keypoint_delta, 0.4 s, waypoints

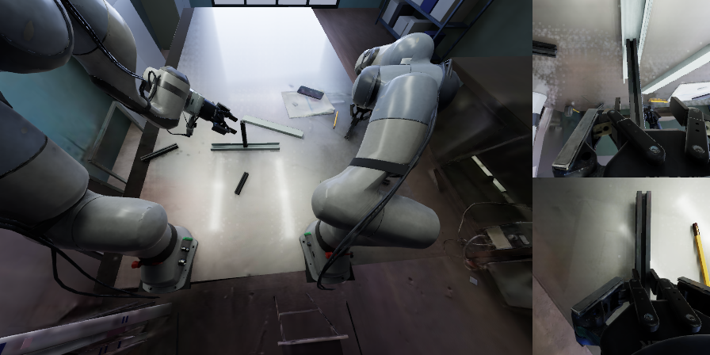R 513 677 738, -17 94 -28, -85 0 53, 20. L -123 562 575, 77 64 4, -3 -2 100, 71. Camera 704, 2 87 49, 100 -3 0

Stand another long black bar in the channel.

R437409453464508554495499524 L465454530455545487401571508
